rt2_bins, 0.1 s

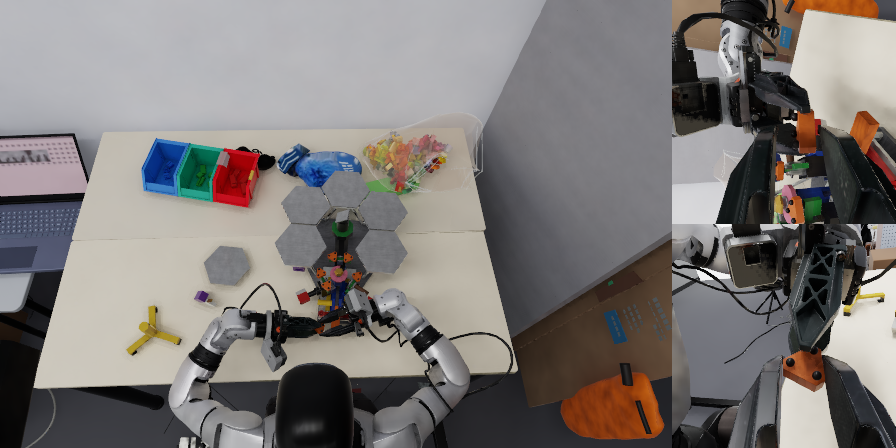R 223 -7 173, -31 95 -8, 94 29 -15, 22. L 221 10 178, 1 -97 -25, -23 24 -94, 23. Camera -16 -21 1102, 47 -2 -88, -1 -100 1

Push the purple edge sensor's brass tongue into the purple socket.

0 128 128 128 128 128 128 255 128 132 129 128 128 128 184
